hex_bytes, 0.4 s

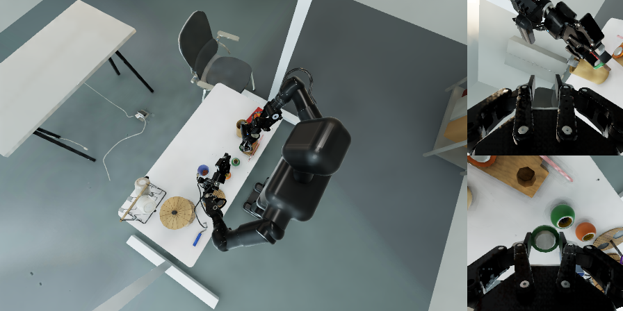R 60 1166 417, -40 89 -22, 13 -18 -97, 43. L -33 1049 322, 35 -4 94, 38 92 -10, 33. Camera 1297, 0 95 30, 100 0 0

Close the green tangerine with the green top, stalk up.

6428CD6E969950276F8F2806801803802801804A3B
